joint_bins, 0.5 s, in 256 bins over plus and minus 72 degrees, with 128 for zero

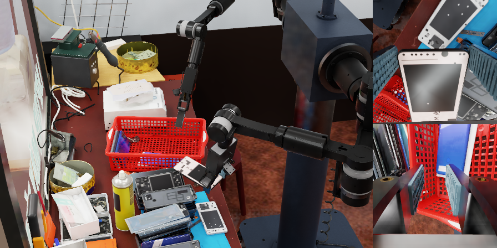R joints -11 36 -103 87 49 66, 469 -120 160, 32 47 -82, -22 -81 -54, 24. L joints 3 32 -98 80 -75 11, 411 233 151, 5 -30 -95, 76 63 -16, 72. Camera 760 1720 1394, -14 -82 -55, -99 17 0

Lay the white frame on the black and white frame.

128 128 128 128 128 128 78 131 121 130 134 120 191 199
